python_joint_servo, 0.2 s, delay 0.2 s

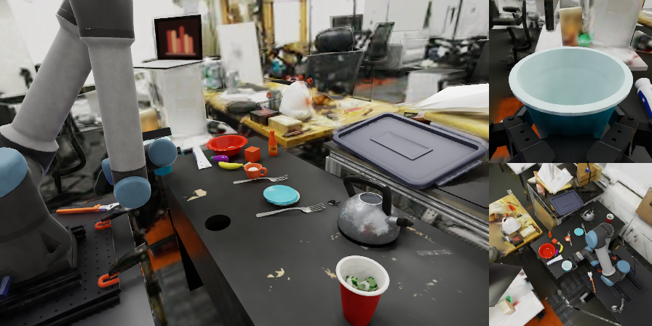R joints -184 -50 146 -194 -22 -82, 366 338 84, 11 92 -37, 99 -12 0, 80. Camera 206 -642 462, 42 80 -43, 87 -49 -9
arm.servo_j([-3.211, -0.867, 2.553, -3.379, -0.389, -1.439])
arm.gripper.move(0.080)

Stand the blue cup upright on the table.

arm.servo_j([-3.377, -1.333, 2.567, -2.530, -0.402, -1.867])
